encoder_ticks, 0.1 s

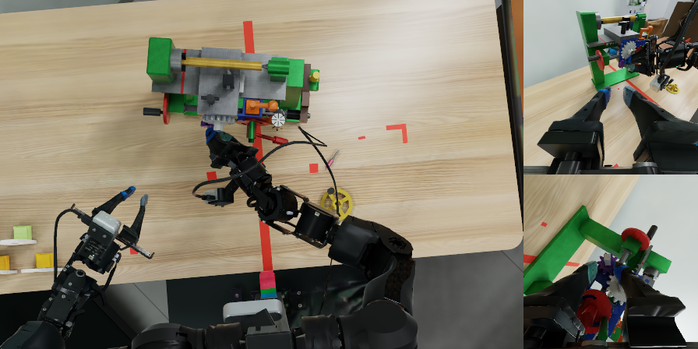R joints 32 14 -69 77 -70 17 -18, 369 74 162, 76 52 -40, 8 53 84, 25. L joints 33 -84 21 99 -55 -11 -39, 263 217 226, 78 -57 -25, -59 -81 0, 21. Camera 175 0 1470, 8 -1 -100, -9 -100 0
2406,2210,1258,2921,1255,2245,1847,25,2423,1097,2289,3176,1425,1925,1605,21

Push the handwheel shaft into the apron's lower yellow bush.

2390,2243,1259,2976,1252,2252,1830,27,2423,1097,2289,3176,1425,1925,1605,22
